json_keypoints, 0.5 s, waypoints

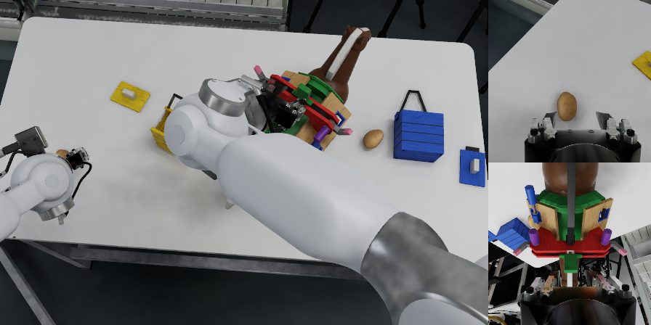R 588 -111 342, 57 -43 -70, 59 81 -1, 39. L 553 371 71, 46 23 -85, 48 -88 2, 61. Camera 184 -41 1081, 35 1 -94, 4 -100 0
{"right": {"points": [519.3, -60.1, 426.7, 570.6, -134.9, 342.8, 605.1, -87.6, 342.1]}, "left": {"points": [496.9, 342.7, 173.8, 572.1, 335.2, 72.2, 533.1, 406.0, 70.3]}}

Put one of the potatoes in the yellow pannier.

{"right": {"points": [520.1, -60.1, 428.0, 571.4, -134.8, 343.9, 606.0, -86.9, 343.3]}, "left": {"points": [497.8, 354.1, 164.9, 570.9, 349.2, 61.4, 529.2, 419.8, 61.1]}}
